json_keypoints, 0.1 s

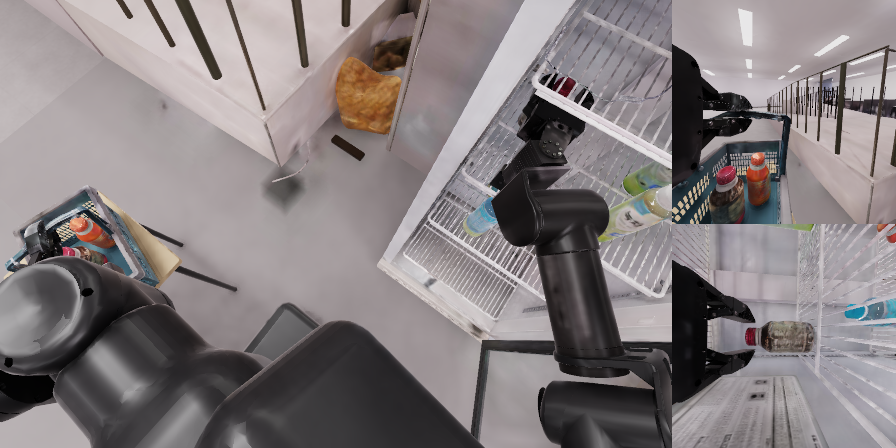R 747 6 406, 97 11 -21, -11 99 0, 52. L -104 661 254, 34 93 -16, -4 -15 -99, 15. Camera 123 51 937, 24 20 -95, 64 -77 0
{"right": {"points": [630.5, -7.6, 431.3, 751.1, -29.7, 405.9, 742.9, 41.4, 405.8]}, "left": {"points": [-144.7, 549.3, 272.8, -104.7, 657.8, 236.3, -103.2, 663.2, 270.9]}}

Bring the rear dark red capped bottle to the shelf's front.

{"right": {"points": [640.7, -4.1, 431.3, 761.4, -26.2, 405.9, 752.9, 45.4, 405.7]}, "left": {"points": [-142.7, 550.0, 272.6, -102.2, 659.6, 243.5, -101.4, 662.7, 263.2]}}
